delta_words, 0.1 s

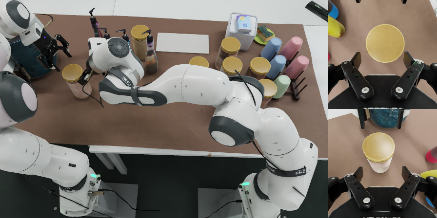R -329 878 608, -56 78 26, 43 0 90, 82. L -428 873 651, 39 90 -20, -42 -2 -91, 82. Camera 1077, 0 90 44, 100 0 0

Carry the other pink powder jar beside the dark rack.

R left 19 down 11 away 3 cw 1 tipright 1 close 1 L left 12 down 7 away 3 tipaway 1 cw 2 tipright 1 open 1
